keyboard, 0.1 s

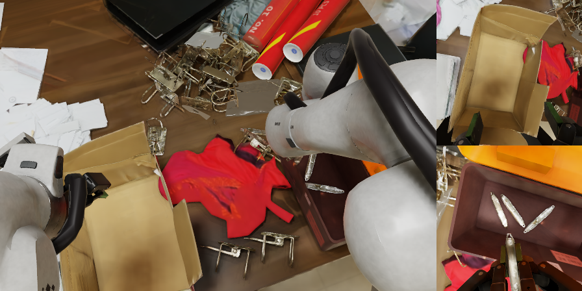R 232 858 475, 11 99 11, 68 0 -74, 14. L -236 668 221, 4 95 32, 74 -24 63, 88. Camera 1049, 0 89 46, 100 0 0

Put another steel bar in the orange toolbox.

R> d8 f5 s12 q3 x14 L> x1
